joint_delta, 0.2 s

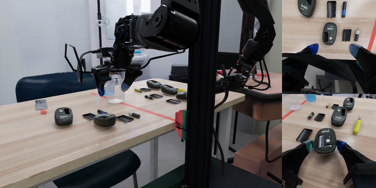R joints -18 31 -16 49 22 13 43, 215 -245 28, 90 23 -38, 24 -97 -1, 57. L joints 27 -25 5 121 -20 18 65, 189 188 113, 40 1 -92, 3 -100 0, 79. Camera -405 620 289, 71 -66 -24, -68 -73 0

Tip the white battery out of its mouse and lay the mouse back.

R501499499498500500502459 L500500500500500500500501
